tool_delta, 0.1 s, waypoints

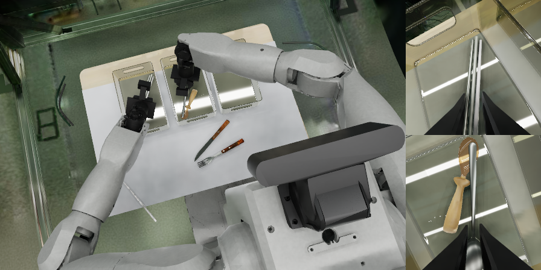R -70 1097 401, -4 94 -34, -99 0 12, 18. L -231 1100 359, -2 76 65, 97 17 -17, 23. Camera 1124, 0 98 19, 100 0 0

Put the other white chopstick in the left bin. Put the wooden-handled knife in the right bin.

R528488478500499502501 L503498450500501500501
